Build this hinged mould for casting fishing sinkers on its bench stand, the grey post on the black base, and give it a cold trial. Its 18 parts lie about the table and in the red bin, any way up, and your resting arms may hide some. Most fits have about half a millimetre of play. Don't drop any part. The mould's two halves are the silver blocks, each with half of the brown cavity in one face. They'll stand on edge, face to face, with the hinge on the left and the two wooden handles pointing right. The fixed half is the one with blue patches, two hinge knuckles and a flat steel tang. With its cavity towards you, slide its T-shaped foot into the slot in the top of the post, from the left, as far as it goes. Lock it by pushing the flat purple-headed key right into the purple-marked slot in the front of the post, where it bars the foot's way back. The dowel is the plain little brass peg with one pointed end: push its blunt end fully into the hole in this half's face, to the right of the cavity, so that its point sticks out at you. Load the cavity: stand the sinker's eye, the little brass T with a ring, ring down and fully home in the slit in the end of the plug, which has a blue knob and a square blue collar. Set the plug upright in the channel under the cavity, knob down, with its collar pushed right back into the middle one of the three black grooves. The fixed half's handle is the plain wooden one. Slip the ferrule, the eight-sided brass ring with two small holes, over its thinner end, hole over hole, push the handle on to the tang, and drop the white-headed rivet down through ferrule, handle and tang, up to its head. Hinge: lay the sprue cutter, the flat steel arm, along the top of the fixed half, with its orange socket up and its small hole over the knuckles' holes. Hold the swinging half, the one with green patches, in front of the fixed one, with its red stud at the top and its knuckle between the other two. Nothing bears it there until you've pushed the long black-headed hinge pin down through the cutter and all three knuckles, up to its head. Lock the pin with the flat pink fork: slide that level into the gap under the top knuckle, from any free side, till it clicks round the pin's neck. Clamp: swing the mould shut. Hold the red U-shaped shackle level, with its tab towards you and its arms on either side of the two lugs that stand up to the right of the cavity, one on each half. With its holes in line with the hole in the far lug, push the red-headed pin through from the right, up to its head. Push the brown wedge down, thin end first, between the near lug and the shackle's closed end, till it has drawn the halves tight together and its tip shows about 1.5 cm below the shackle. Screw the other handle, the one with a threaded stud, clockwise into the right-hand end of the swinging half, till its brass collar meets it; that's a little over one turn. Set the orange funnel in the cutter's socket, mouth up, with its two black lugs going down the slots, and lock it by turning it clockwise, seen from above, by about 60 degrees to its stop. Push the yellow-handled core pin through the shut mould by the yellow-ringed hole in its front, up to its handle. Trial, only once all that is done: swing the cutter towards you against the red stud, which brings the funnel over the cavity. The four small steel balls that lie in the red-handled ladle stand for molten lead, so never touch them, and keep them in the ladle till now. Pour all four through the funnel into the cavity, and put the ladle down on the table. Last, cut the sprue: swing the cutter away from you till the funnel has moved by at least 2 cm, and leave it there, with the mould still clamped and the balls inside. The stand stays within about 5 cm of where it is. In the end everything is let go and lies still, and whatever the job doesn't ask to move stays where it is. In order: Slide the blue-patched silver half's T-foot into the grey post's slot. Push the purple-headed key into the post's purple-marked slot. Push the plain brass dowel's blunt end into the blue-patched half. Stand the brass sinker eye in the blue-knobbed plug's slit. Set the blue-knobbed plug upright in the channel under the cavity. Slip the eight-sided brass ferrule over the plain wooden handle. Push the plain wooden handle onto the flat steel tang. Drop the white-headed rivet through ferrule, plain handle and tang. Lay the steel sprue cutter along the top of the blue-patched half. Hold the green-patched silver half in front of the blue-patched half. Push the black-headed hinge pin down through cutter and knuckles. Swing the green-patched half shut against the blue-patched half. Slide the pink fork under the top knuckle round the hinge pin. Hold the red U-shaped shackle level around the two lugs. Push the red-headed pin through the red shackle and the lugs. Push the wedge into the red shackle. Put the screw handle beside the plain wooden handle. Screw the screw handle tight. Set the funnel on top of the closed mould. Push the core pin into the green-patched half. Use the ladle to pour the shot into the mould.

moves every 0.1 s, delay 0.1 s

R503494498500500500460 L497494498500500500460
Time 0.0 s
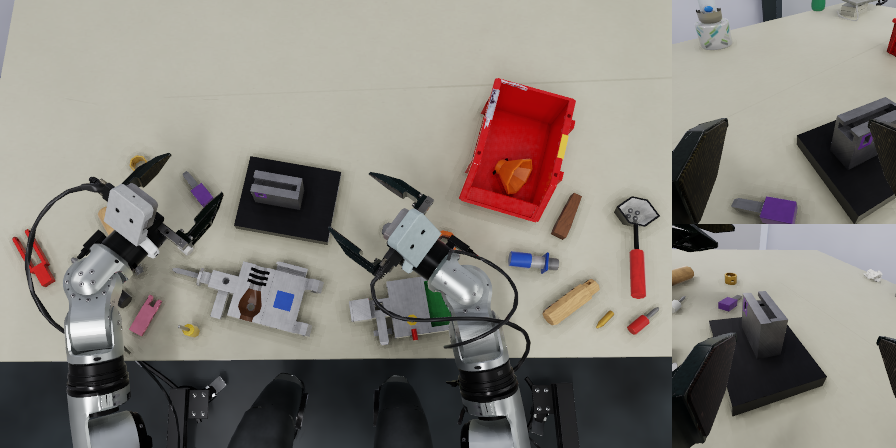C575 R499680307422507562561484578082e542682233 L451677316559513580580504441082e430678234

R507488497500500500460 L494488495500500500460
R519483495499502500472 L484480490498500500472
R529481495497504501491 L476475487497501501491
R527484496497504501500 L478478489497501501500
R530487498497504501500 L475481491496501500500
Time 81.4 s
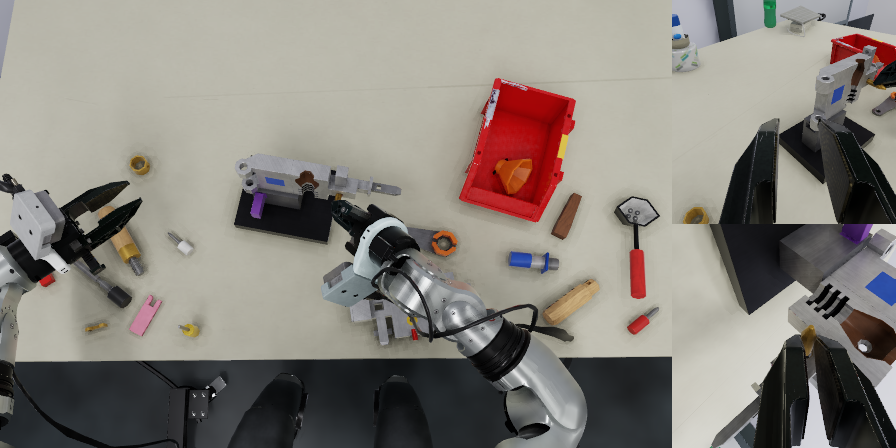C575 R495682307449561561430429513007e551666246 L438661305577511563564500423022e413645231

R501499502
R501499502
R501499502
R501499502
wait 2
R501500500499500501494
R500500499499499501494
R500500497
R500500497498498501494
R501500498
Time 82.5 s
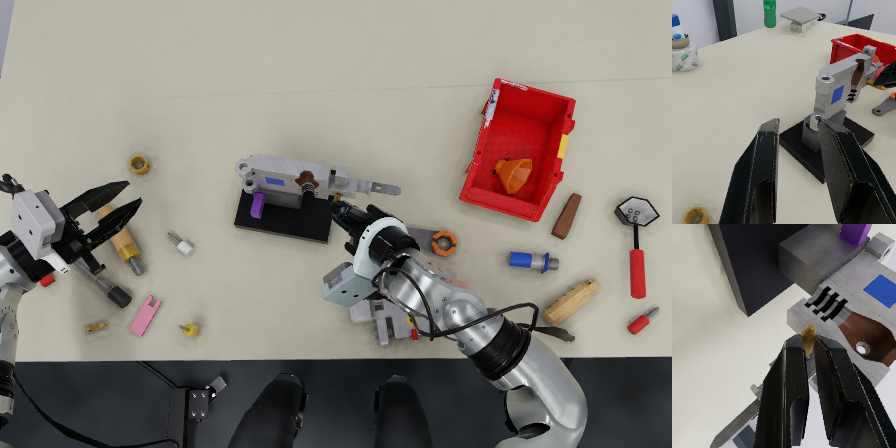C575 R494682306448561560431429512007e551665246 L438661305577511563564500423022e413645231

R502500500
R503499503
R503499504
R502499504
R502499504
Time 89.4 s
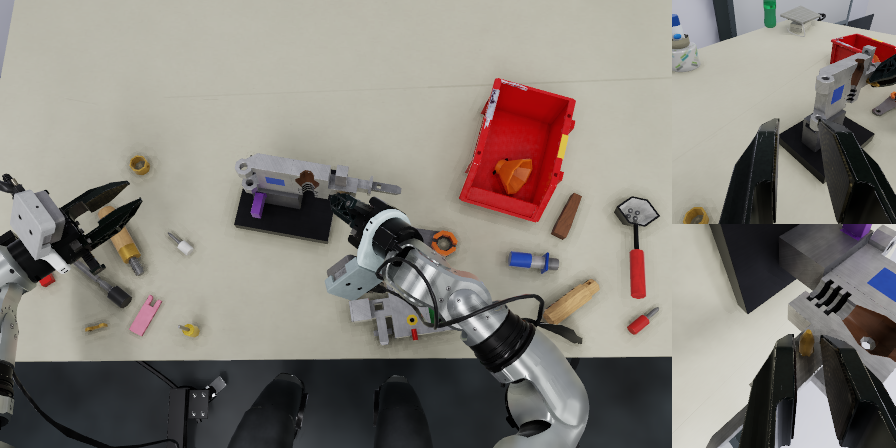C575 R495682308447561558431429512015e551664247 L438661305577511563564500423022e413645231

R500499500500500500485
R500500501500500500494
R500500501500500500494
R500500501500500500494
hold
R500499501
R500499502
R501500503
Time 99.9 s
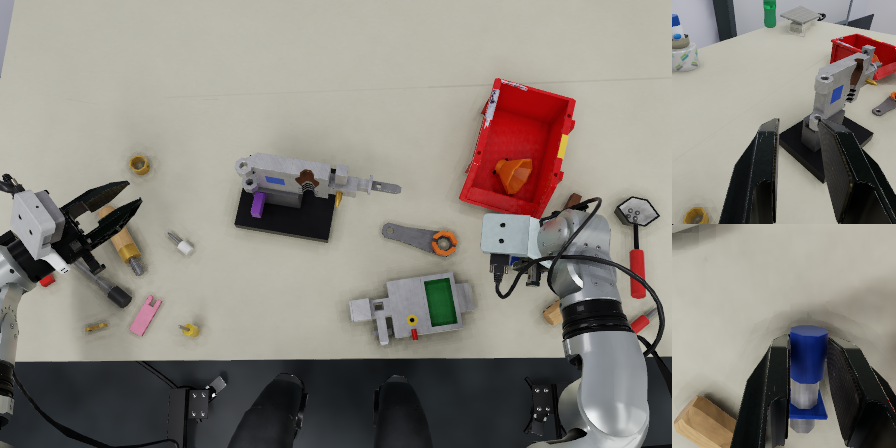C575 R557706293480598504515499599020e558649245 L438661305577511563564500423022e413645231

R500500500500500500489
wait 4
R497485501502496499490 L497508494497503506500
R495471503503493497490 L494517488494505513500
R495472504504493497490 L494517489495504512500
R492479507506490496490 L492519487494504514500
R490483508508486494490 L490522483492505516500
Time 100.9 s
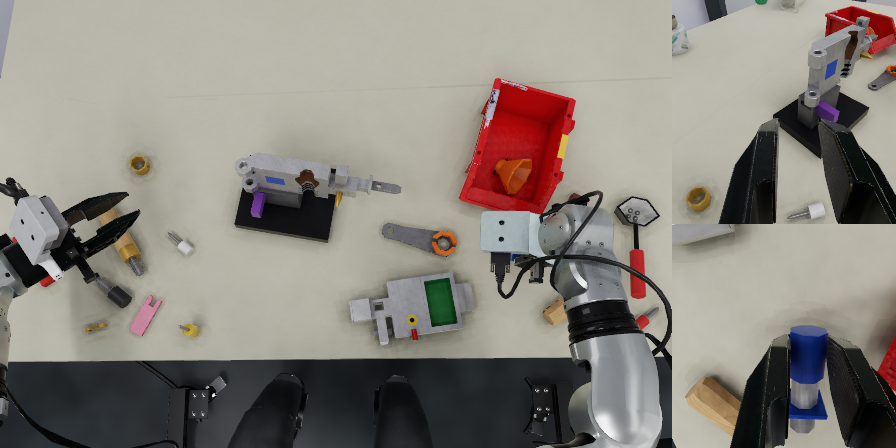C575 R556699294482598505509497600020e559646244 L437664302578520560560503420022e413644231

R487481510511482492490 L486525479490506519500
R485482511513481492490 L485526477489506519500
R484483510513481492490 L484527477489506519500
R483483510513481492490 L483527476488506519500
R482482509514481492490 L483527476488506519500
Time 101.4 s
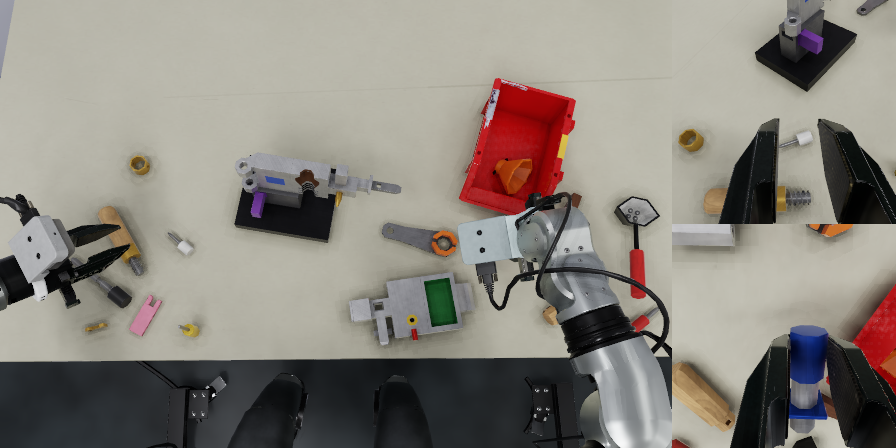C575 R550693297490598515483484597020e561643243 L431674293574548548551508414022e413639229

R481482509514481492490 L482527475487506519500
R480481508514481493490 L483527475487506519500
R479481508514481493490 L483527474487506519500
R480480508515482493490 L482527474487506519500
R478479508515482493490 L482527474487506520500
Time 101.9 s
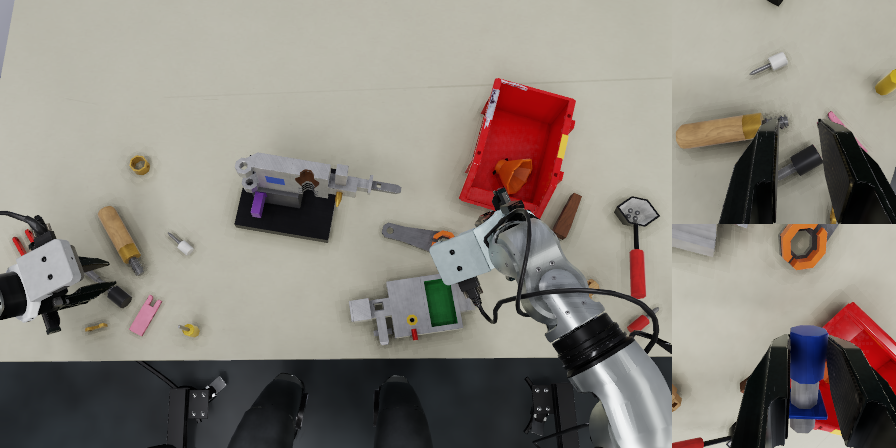C575 R542687299494595529455471585020e562641241 L425685284561573531540506408022e413636228

R478478508516482494490 L481525474488506520500
R477478507516481494490 L479524472488506520500
R477477507516482494490 L478522472489506519500
R475475507516482494490 L477521471489507519500
R475475507517482495490 L483514480492505513500
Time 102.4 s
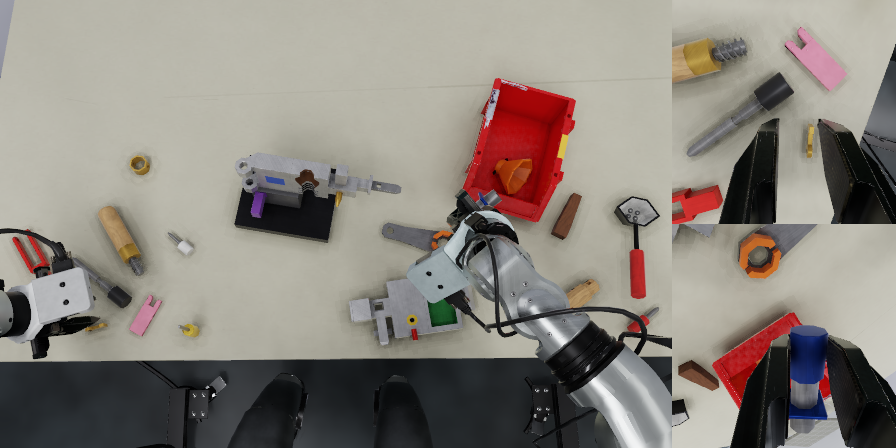C575 R534682301493590543434463565020e562639240 L418693275542589516530503405022e414634227

R475475507517482495490 L491508488495502507500
R476475506517482495490 L495503495498500503500
R475474506517482494490 L497503496
R474475504517481494490 L496503496
R474475504517482494490 L496502495
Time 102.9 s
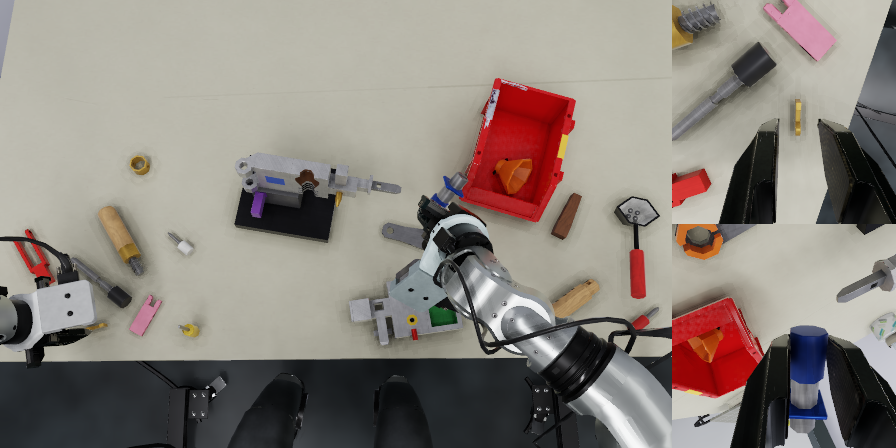C575 R523674303486580558417459538020e562638241 L415696271533594510525502403022e414632226

R474476503516482494490 L497502496
R474476503516482494490 L498501498
R475476503516482493490
R475477503516482493490
R475478502516483492490
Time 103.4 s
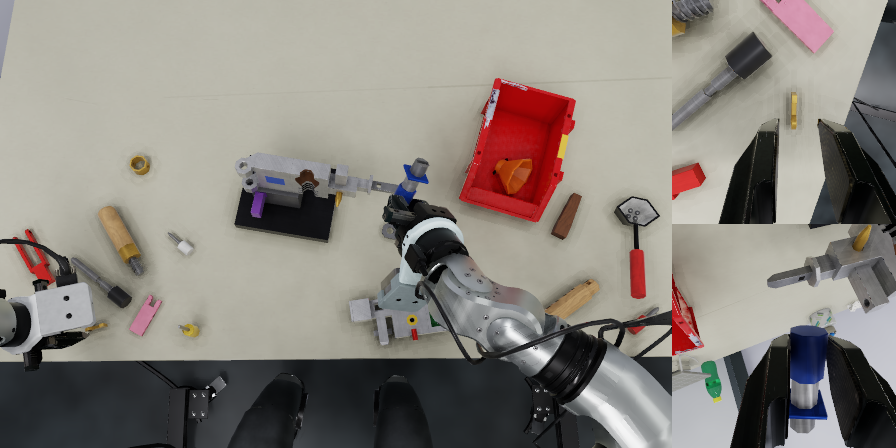C575 R512665304476568569407464503020e561637242 L414696270532594509526501403022e414632226

R476479501516483492490
R477480501516483491490
R479483500515484490490
R485488501511489493490
R489490501509491494490
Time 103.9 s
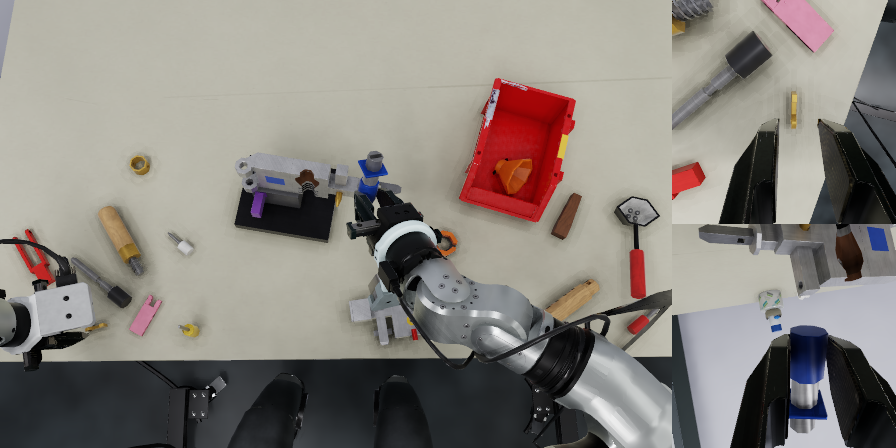C575 R502659304466558574406479474020e559636245 L413696270531594509526501403022e414632226

R489490500509492494490
R489489500509492493490
R491491501507494495490
R492492500507494495490
R493492501507494495490
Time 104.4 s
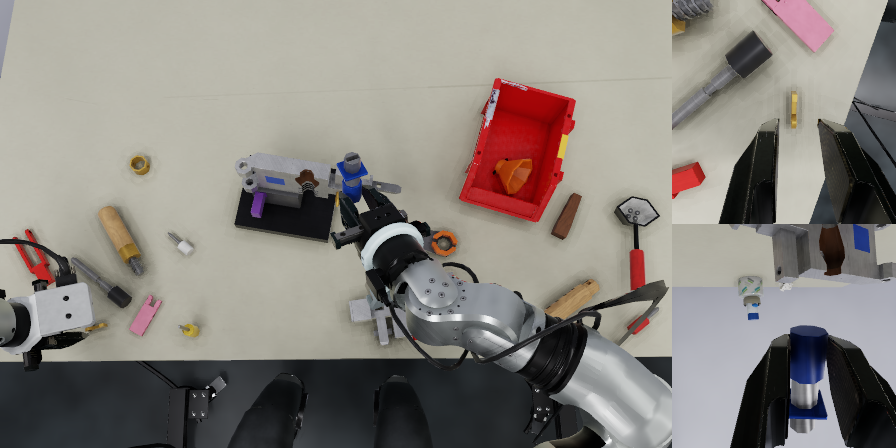C575 R498657303463555575408490462020e557635247 L413697270531594509526501403022e414632226

R492491501508493494490
R491491500508493494490
R493493501506495496490
R496494502504497498490
R498495502503499500490
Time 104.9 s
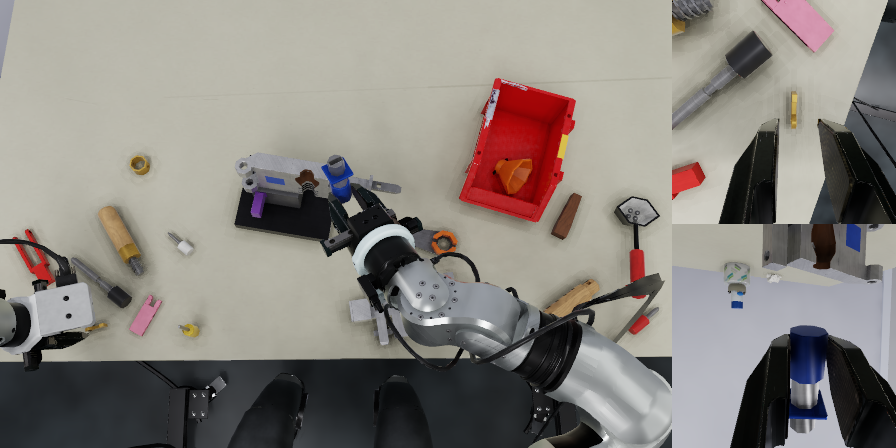C575 R495655303460553575411500454020e556634248 L413697270531594509526501403022e414632226

R499494502
R499494502
R499495502
R499495501
R499496501
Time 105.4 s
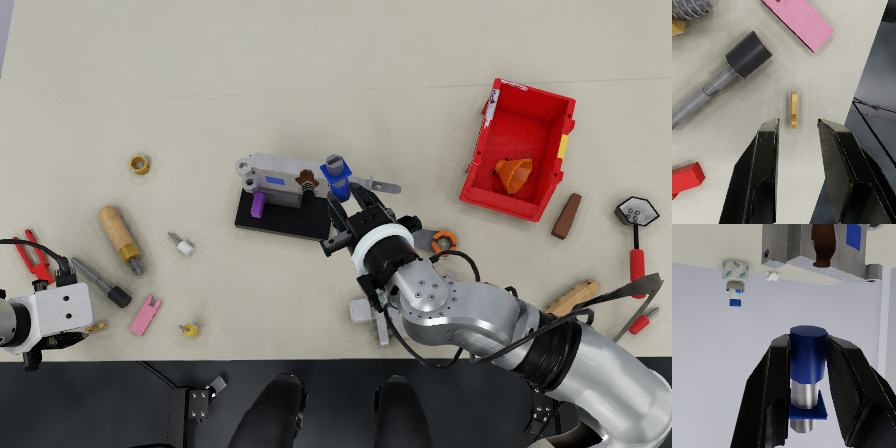C575 R495655303460552576412501453020e556634248 L413697270531594509526501403022e414632226

R499497501
R499497501
hold
hold
hold
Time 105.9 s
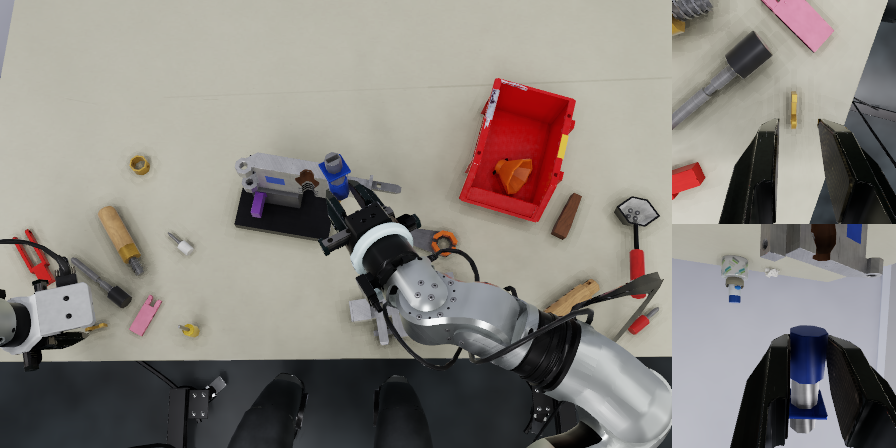C575 R495654303460551576412501453020e556634248 L413697270531594509526501403022e414632226

hold
L502508501499500500495
L503514501499500500495
L503516502
L500511504
L500508504501499501500
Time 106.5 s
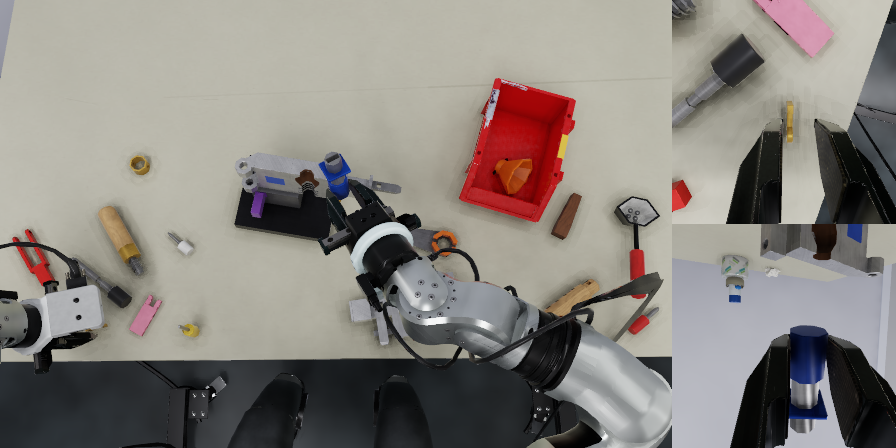C575 R495654303460550576412501453020e556634248 L415701269532594507525498403018e413635227

L500506504
L501506504
L502507503
L503507503
L502506503
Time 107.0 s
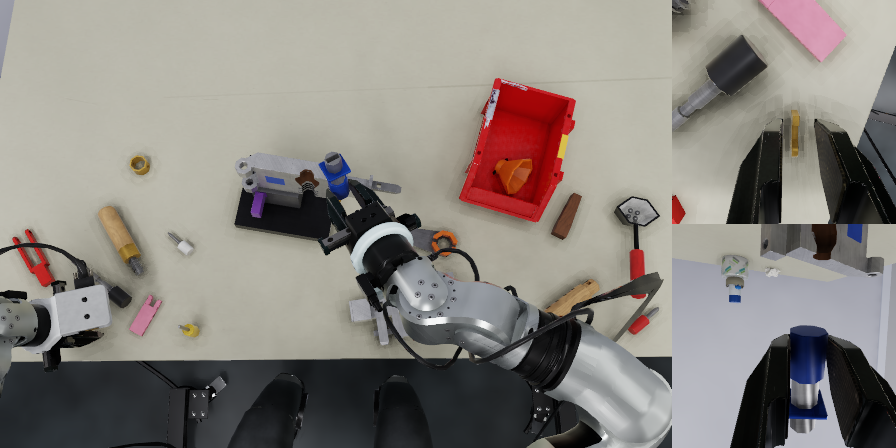C575 R495654303460550576412501453020e556634248 L415705270532595508526499404018e413638227

L502503502
L501501502
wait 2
L500499502
L500499502
hold
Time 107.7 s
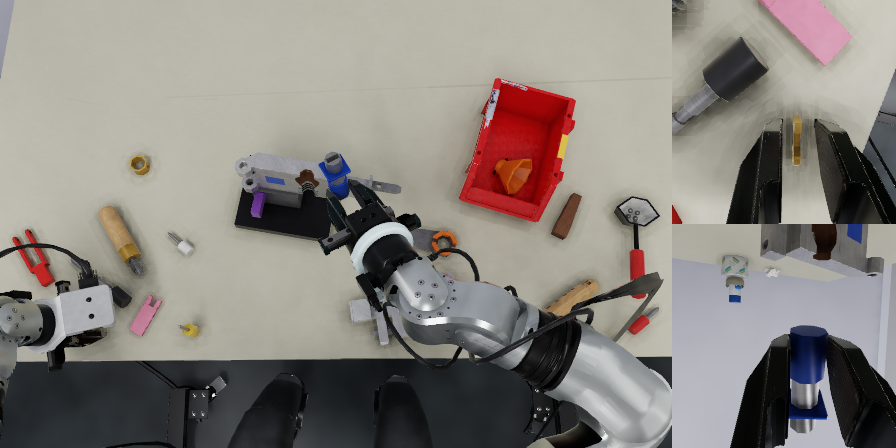C575 R495654303460551576412501453020e556634248 L416706270531595508526499404018e413639228

hold
hold
hold
L501500500500500500482
L501500500500500500482
L501500500500500500494
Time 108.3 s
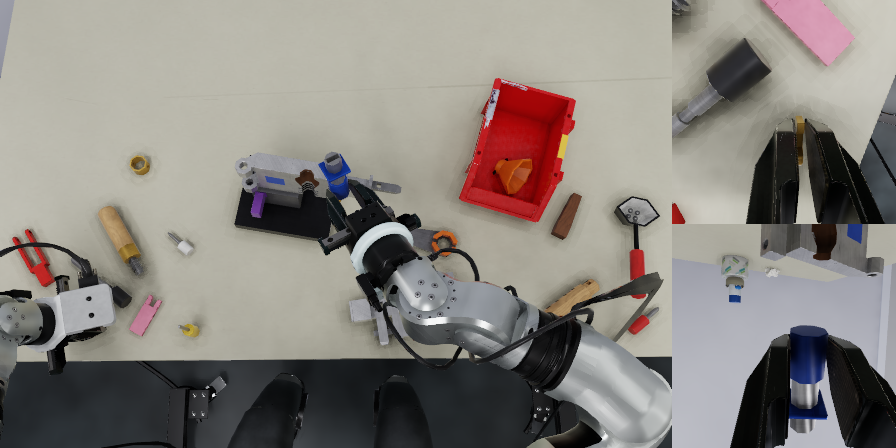C575 R495654303460551576412501453020e556634248 L416706271531595508526500404005e413639228

hold
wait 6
L506481507502498497498
L513462515505496494498
L525454527509493487498
L535459533511492483498
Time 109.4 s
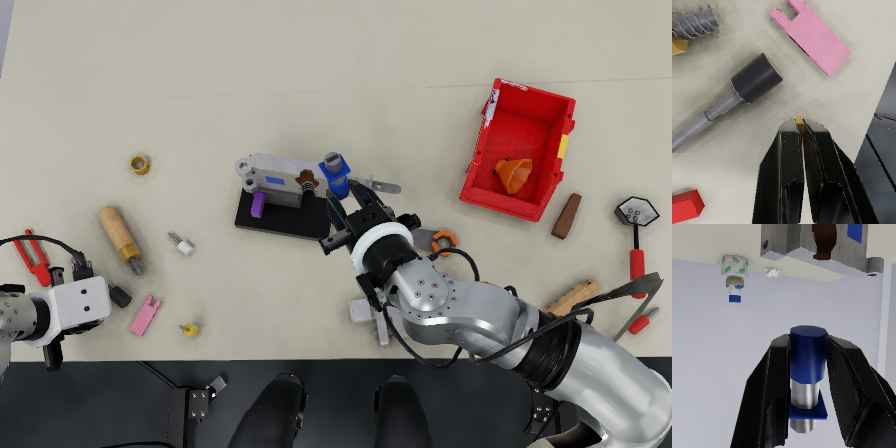C575 R495654303460551576412501453020e556634248 L417701272532594511528501404003e413636227

L539463533511492480498
L540462531510492479498
L540461528509493478498
L541459525508494477498
L541459523508496476498
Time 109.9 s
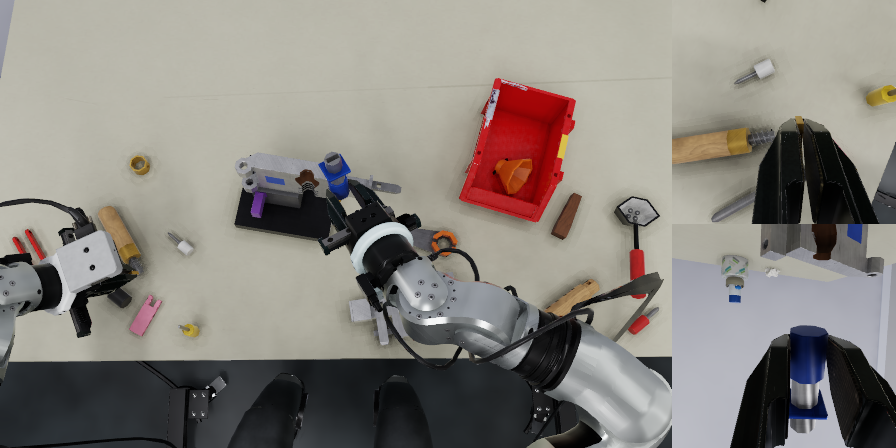C575 R495654303460551576412501453020e556634248 L434683286556578528541504409003e414634228

L541458521508497476498
L541458520509497476498
L540457519509498477498
L539457519510498477498
L537457519510499477498
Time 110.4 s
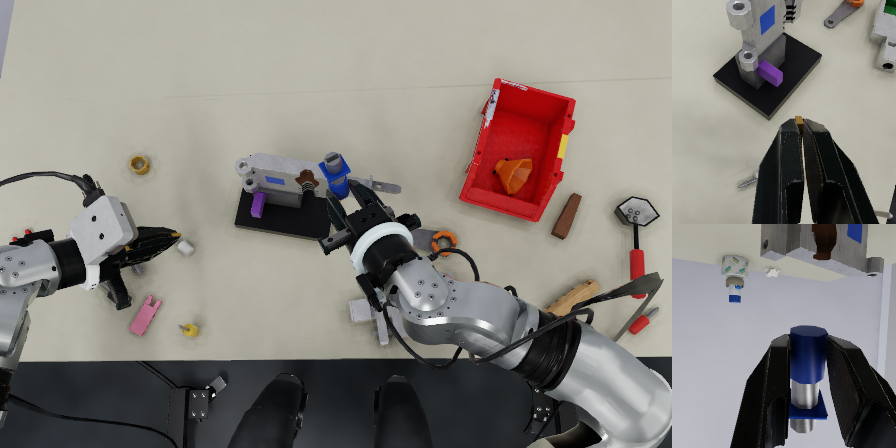C575 R495654303460551576412501453020e556634248 L449668293574556538546499411003e414635230

L536457519510498477498
L535456519510498477498
L535456518509498477498
L534455518509498477498
L535455518508497477498
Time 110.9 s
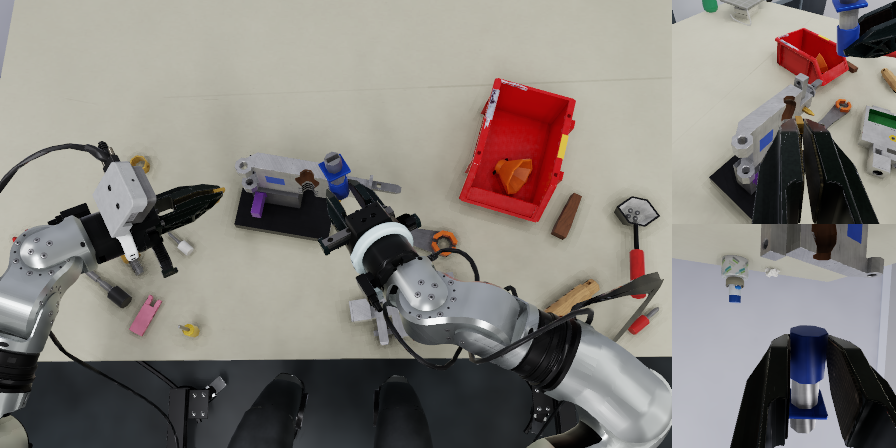C575 R495654303460551576412501453020e556634248 L465652301585524546549494413003e414642235

L535454518508497477498
L540453515506498477498
L542452512504499476498
L541461505501500479498e522518530
L536472501500501484498e521517524
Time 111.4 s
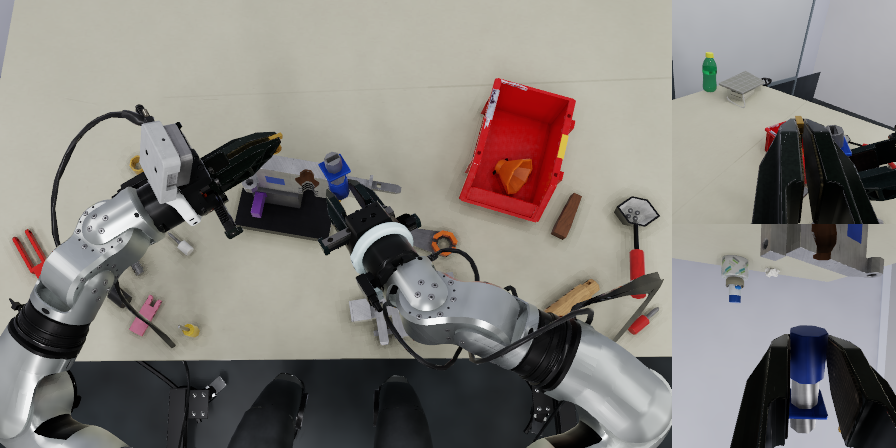C575 R495654303460551576412501453020e556634248 L483632309585488551549483415003e421650248

L529477498501502488498
L522479498502502490498
L516484497502502492498
L510493496502501495498
L506499495502501497498
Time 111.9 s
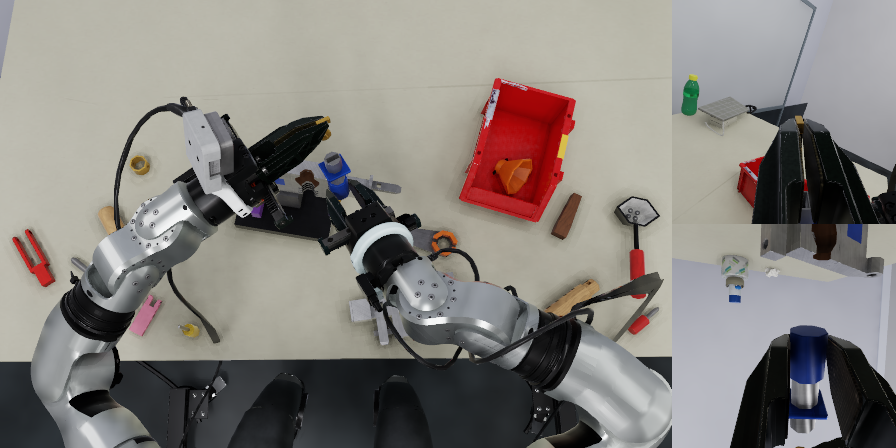C575 R495654303460551576412501453020e556634248 L493627310583477552546474415004e428655255

L505502495502502498498
L505502496502502499497
L505502495503502499497
L504502495503502498497
L505501495503502498497
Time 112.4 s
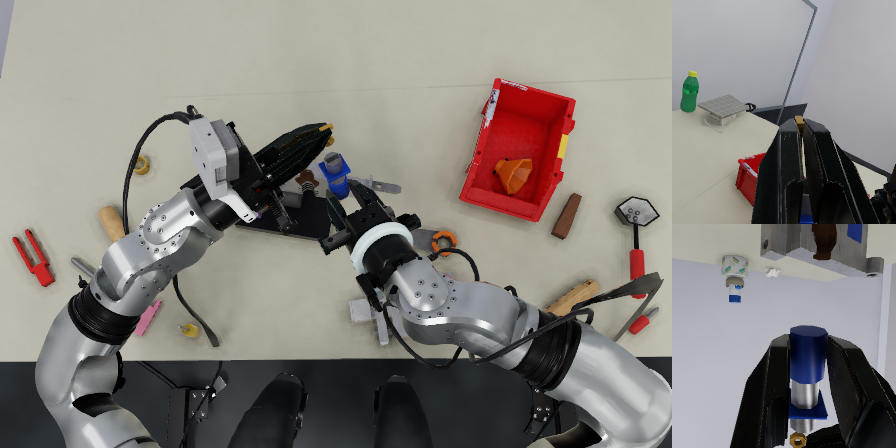C575 R495654303460551576412501453020e556634248 L494631310582477552546473415004e428657254

L505498495503502498497
L504496495503502499497
L504494496503502499497
L504493496502502499497
L503493496502502499497
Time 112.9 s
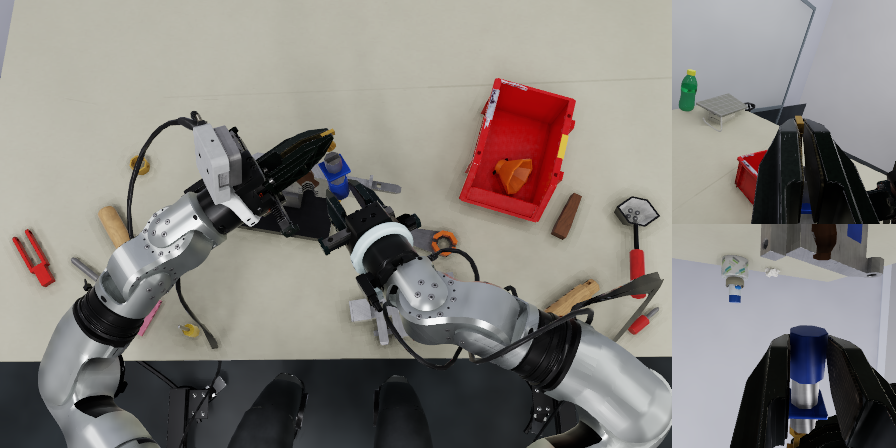C575 R495654303460551576412501453020e556634248 L494632309583476551545473415004e428658253

L503493496502502498497
L503494497
L502495498
L501496499
L500497499
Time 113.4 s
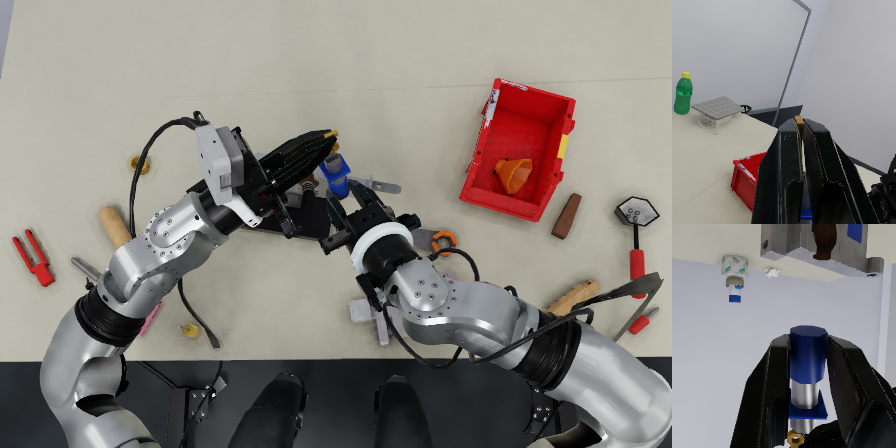C575 R495654303460551576412501453020e556634248 L495631309583475550544473414004e428658253

hold
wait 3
L500502500500499501497
L500503499500499502497
L499504498499499503497
L498506499499499504497
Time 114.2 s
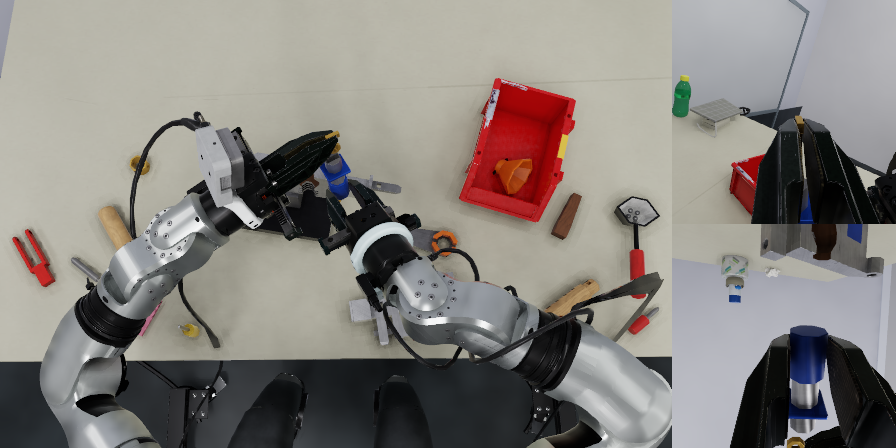C575 R495654303460551576412501453020e556634248 L495630308583474549543474414004e428658253

L499508499498500503497
L499508500
L499508500
L500507500
L500507500
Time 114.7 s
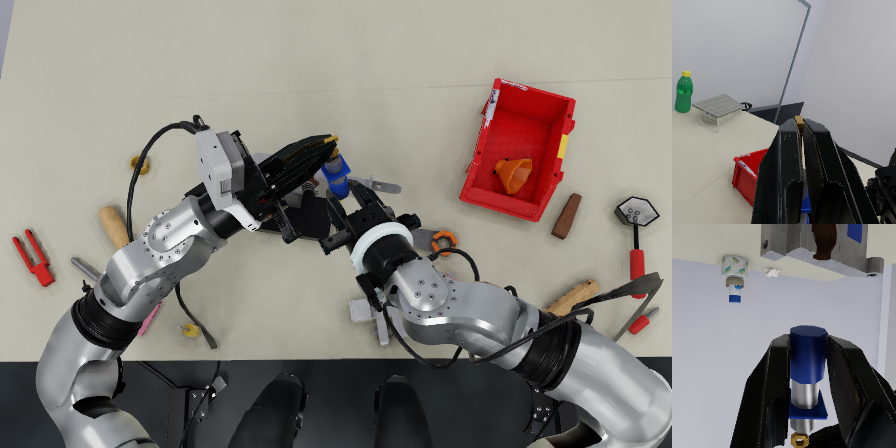C575 R495654303460551576412501453020e556634248 L495632308584477550544475414004e427658253

L500507500
L500507500
L500507500
L500506500
L500505500
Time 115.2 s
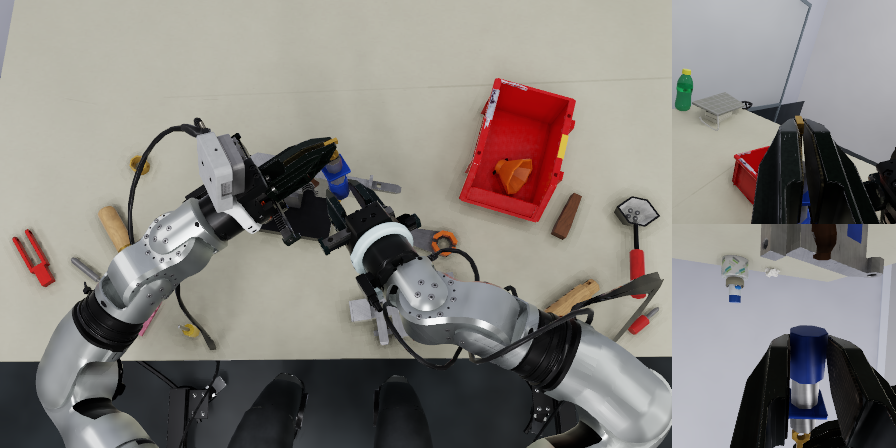C575 R495654303460551576412501453020e556634248 L495633307584477550544475414004e427659252

L500504500
L500504500
L500503500
L500503500
L500502500
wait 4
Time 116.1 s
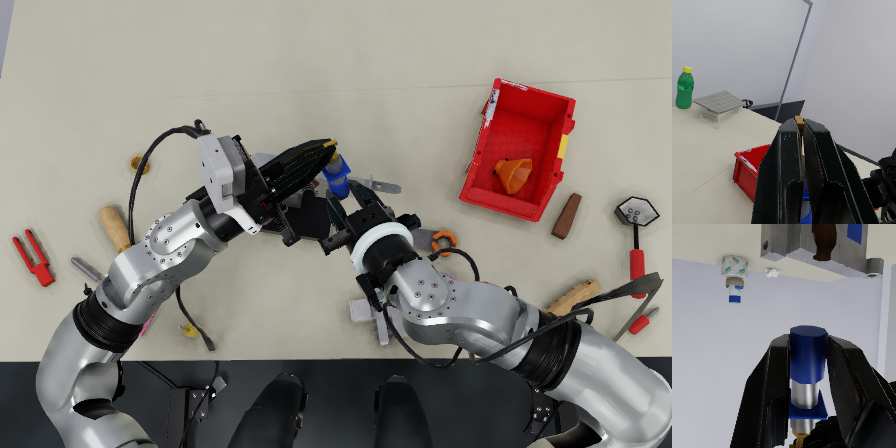C575 R495654303460551576412501453020e556634248 L495634307584477550544474414004e427659252

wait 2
L500502500
L500505499500500499497
L501506499
L501504499
L501503499
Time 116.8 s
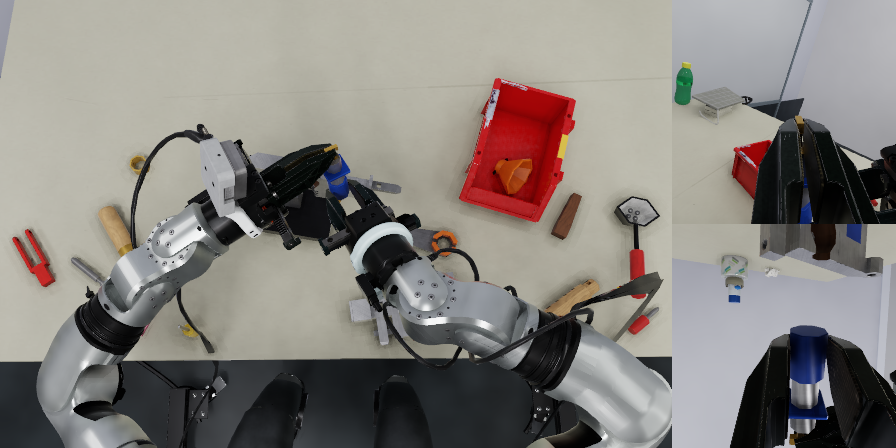C575 R495654303460551576412501453020e556634248 L495636307584478550544474414004e427660251

L501504499
L501503500
L501503500
L501503500
L501503500
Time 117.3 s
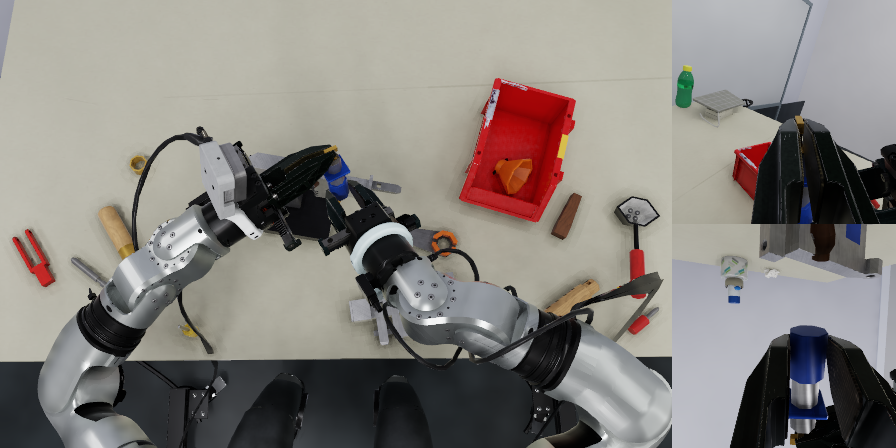C575 R495654303460551576412501453020e556634248 L495636307583477550544474414004e427661251

L501503500
L501503500
L501502500
L501502500
L501502500
L501502500
hold
hold
L500500500
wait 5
L499498500500500500536
L499498501500500500536
L499496501501499499526
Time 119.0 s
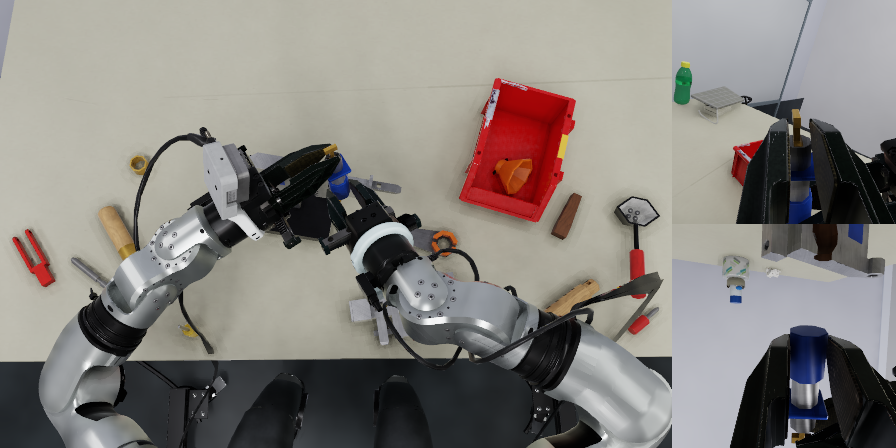C575 R495654304460550577411500454020e556634248 L495638307584479550544474414022e427661251

R501502499 L497492501502499497508
R501503499 L495494498502499498500
R501502499 L492496496502499498500
L491500494500501503500
L492500494499502506500
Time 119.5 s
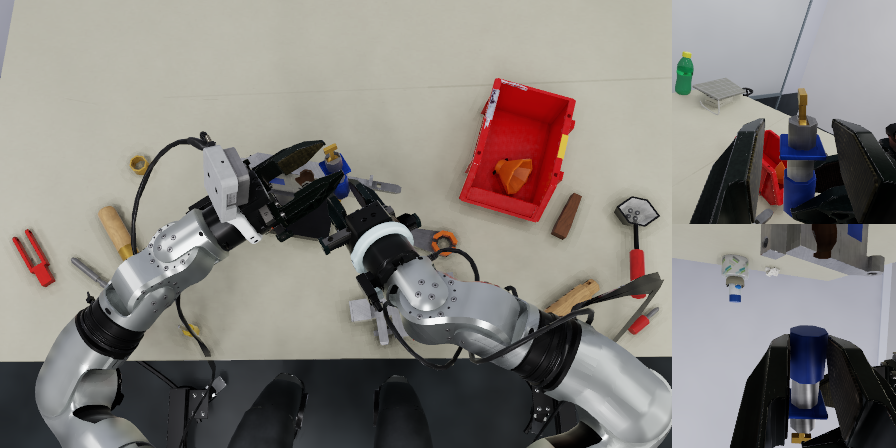C575 R495654304460550577412501453020e556634248 L494640306585481550545473415039e426660250

L494502494497502508500
L497498495499502504500
L497497496499502503500
L496497497499502503500
L495498498499501505500
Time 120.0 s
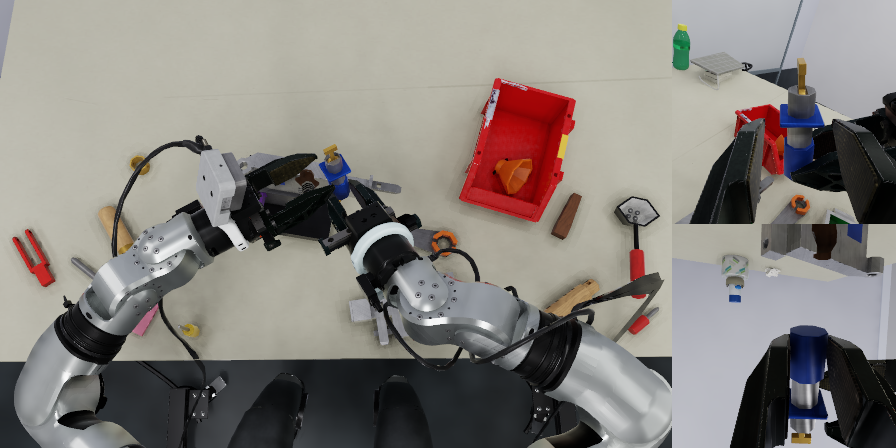C575 R495654303460550576412501453020e556634248 L492644304588494547544474414039e423657249

L495499498499501505500
L496500498499501505500
L497498500
L498495501
L498493502
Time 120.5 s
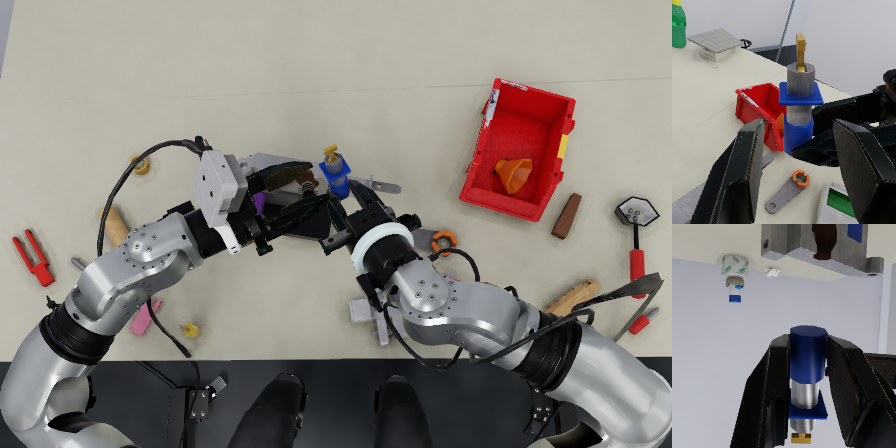C575 R495654303460550576412501453020e556634248 L491646302589504545544475414039e422654248

L498492502502499498500
L498492502502499498500
L498492502502499498500
L499492501502499498500
L499494501
L499495501
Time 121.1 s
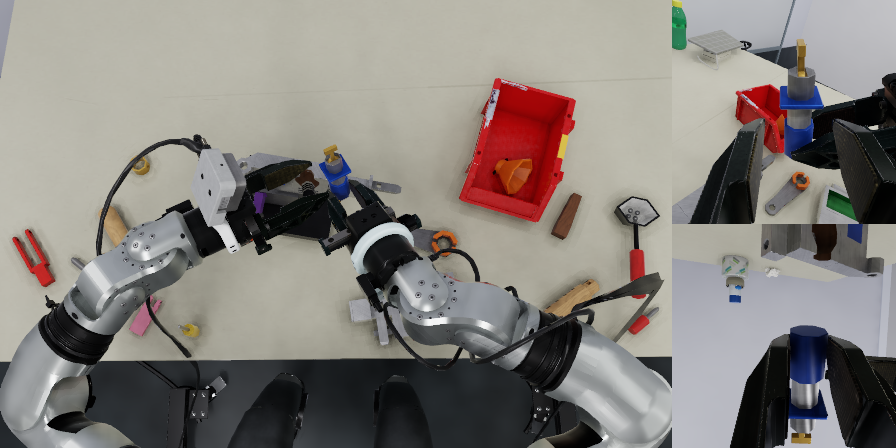C575 R495654303460551576412501453020e556634248 L491645303589503545544475414039e422654248

L500498500
hold
hold
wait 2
L503500501
L506500503
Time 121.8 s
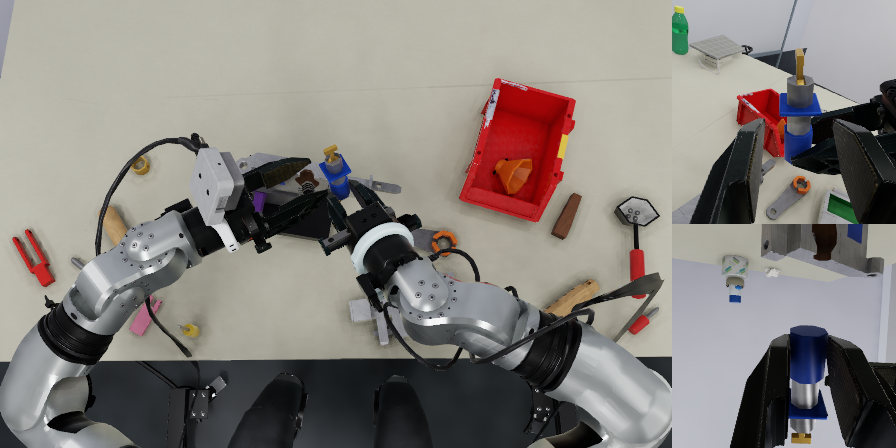C575 R495654303460551576412501453020e556634248 L491644303589501546545475414039e422653248

L507500503
L507503504498500500500
L507503504
L508503504
L506503502
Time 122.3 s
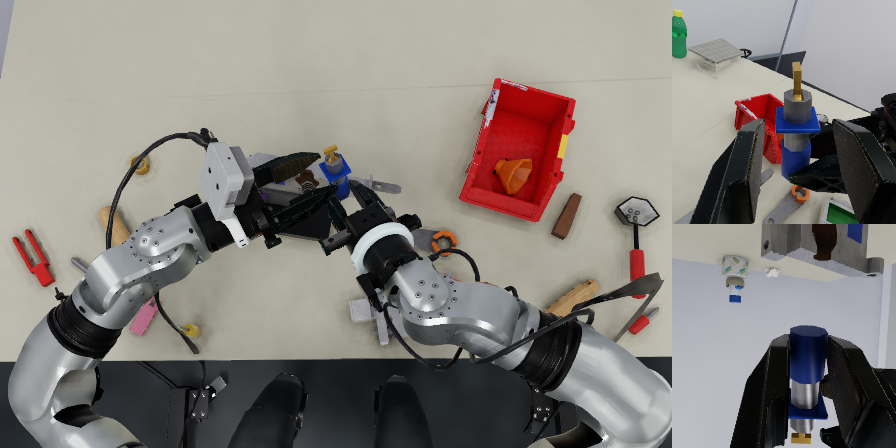C575 R495654303460551576412501453020e556634248 L494643304589500546544475414039e424654250

L503504502
L501503501
L501503500
L502502500
L502502500
L501502500
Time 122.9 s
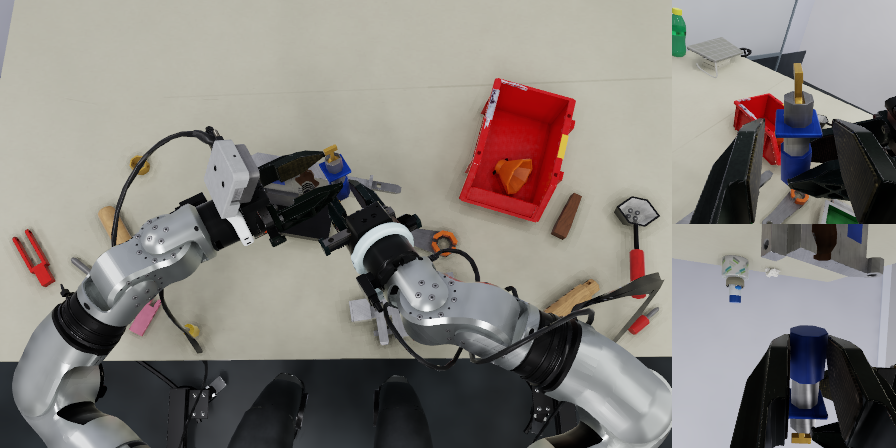C575 R495654303460551576412501453020e556634248 L495643304589501546544474414039e424654251

L500502501
hold
hold
hold
L500500499500500499473
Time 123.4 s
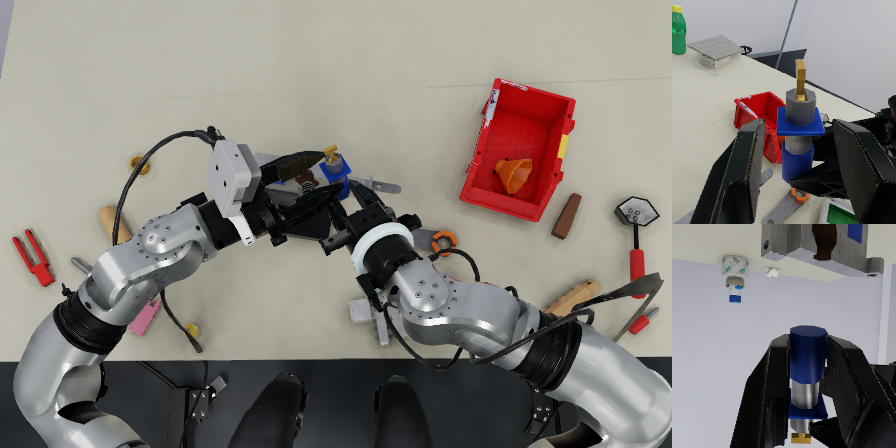C575 R495654303460551576412501453020e556634248 L495644304589501546545474414039e424654251

L500500499500500499473
L500499499500500499484
L500499500500500500487
L500499500500500500487
L500500500500500500487
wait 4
R500500500500500500514
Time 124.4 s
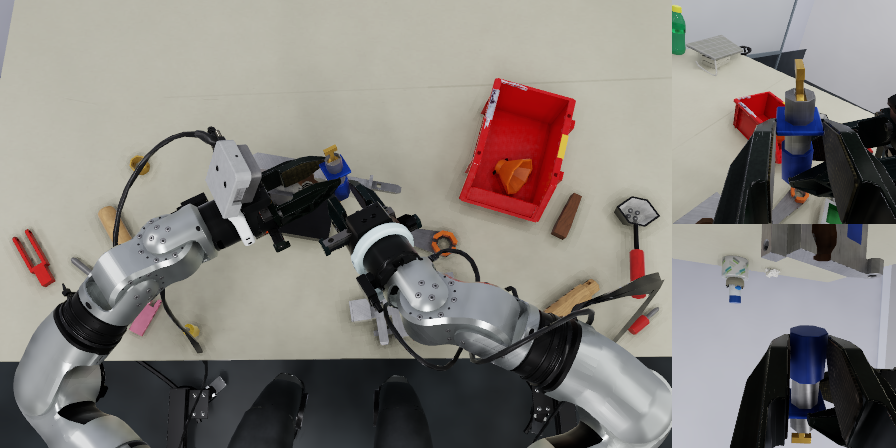C575 R495654303460551576412501453020e556634248 L495644304589501546545474414026e424654251

R500500500500500500512
R500500500500500499509
hold
hold
hold
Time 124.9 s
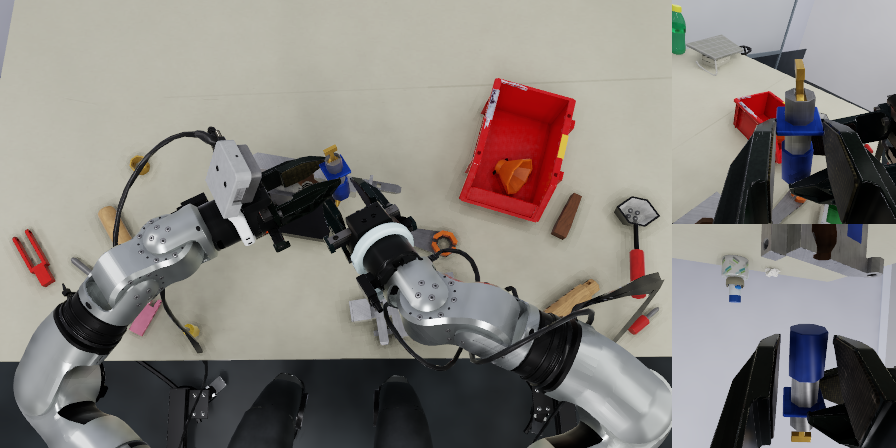C575 R495654303460551576412501453031e556634248 L495644304589501546545474414026e424654251

hold
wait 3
R503496495
R507492489
R511491482496501504500
R512493478492502507500
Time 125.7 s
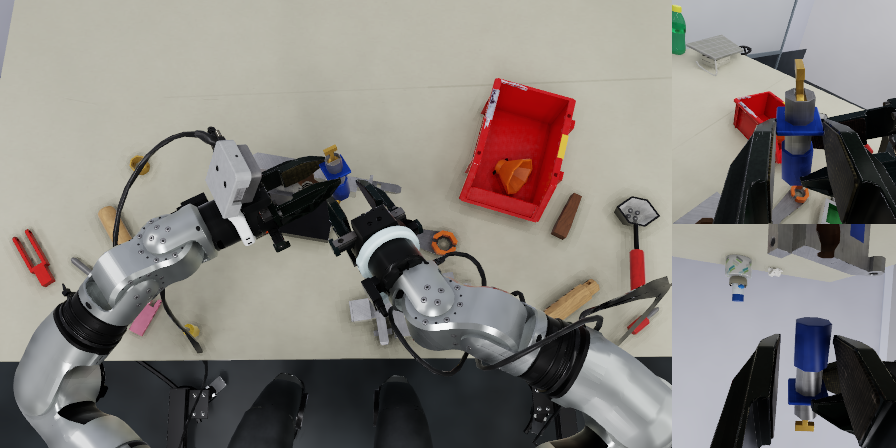C575 R497652302461551577411501454031e558633246 L495644304589501546545474414026e424654251

R511499481487504511500 L501515500501494504490
R509504485484504513500 L501530500501488507490
R504505491487503510500 L501527499501489507490
R504504492487503511500 L500522497503488506490
R505505493486505513500 L497522496504484506490
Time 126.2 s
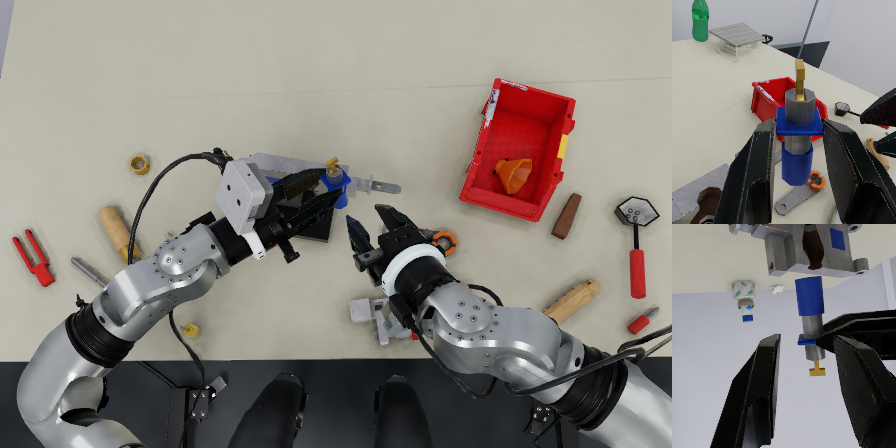C575 R501652295458557571410484460031e561631239 L495651304584507554554477419026e424657249

R508504493484507515500 L494526494505481506490
R507503494483507516500 L492522493506480505490
R506502494483507517500 L490519495506480504490
R507502495483508517500 L489519495506480504490
R507500496484508518500 L489520495506480505490
